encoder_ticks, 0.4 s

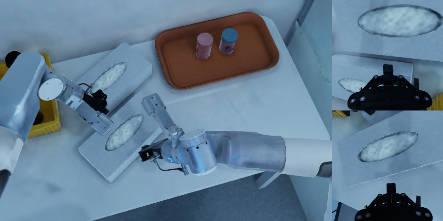R joints 61 35 -77 -113 124 25 -62, 405 19 98, 40 40 -83, 32 -91 -28, 0. L joints -93 24 111 -51 -17 -40 -59, 546 110 96, 0 -41 -91, -50 79 -35, 0. Camera 97 38 1049, 39 -9 -92, -24 -97 0
2743,2442,1171,762,3461,2327,1346,0,987,2321,3308,1470,1858,1592,1373,0

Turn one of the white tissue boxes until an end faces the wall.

2701,2436,1135,802,3380,2311,1409,0,1032,2302,3321,1505,1898,1578,1427,0
